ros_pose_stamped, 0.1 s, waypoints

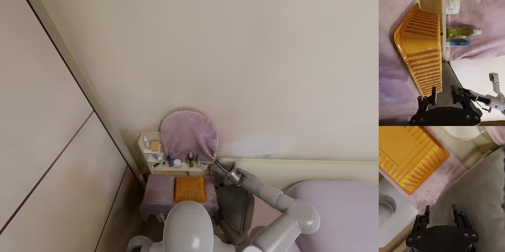R 452 -181 164, 24 29 -93, 76 -65 0, 43. L 326 63 72, 93 -36 0, 0 0 100, 29. Camera -48 -10 1288, 70 5 -71, 4 -100 -3
right_pose: {position: {x: 0.4517, y: -0.1806, z: 0.1645}, orientation: {x: -0.890, y: -0.412, z: -0.174, w: 0.082}}
right_gripper: {position: 0.0428}
left_pose: {position: {x: 0.3258, y: 0.0628, z: 0.0721}, orientation: {x: 0.583, y: 0.400, z: 0.399, w: 0.583}}
left_gripper: {position: 0.0295}

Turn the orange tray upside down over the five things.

finished: true
